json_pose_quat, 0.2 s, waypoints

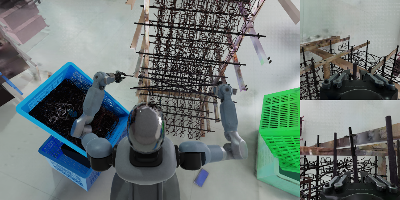R 614 -570 713, 72 -25 -64, -65 8 -76, 23. L 692 180 729, 68 -39 -62, 64 -9 76, 23. Camera -199 -2 1676, 57 -2 -82, 0 -100 2
{"right": {"position": [0.614, -0.570, 0.713], "rotation": [0.222, -0.574, 0.702, -0.358], "gripper": 0.023}, "left": {"position": [0.692, 0.180, 0.729], "rotation": [0.403, 0.718, 0.540, 0.172], "gripper": 0.023}}

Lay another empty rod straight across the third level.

{"right": {"position": [0.617, -0.572, 0.711], "rotation": [0.226, -0.572, 0.700, -0.362]}, "left": {"position": [0.697, 0.178, 0.725], "rotation": [0.403, 0.719, 0.540, 0.171]}}
